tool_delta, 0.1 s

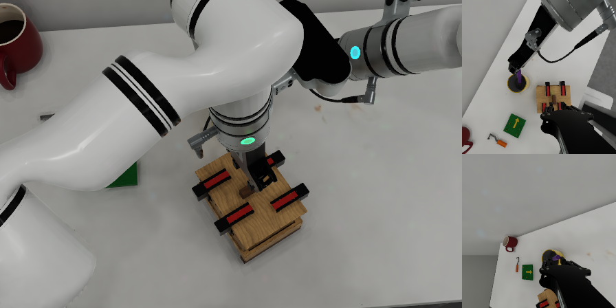R 61 642 396, -54 77 34, 82 58 0, 31. L 21 640 251, 6 100 3, 53 0 -85, 26. Camera 795, 0 92 39, 100 0 0

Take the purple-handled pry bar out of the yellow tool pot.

R500500500500500500499 L501501508500500500499
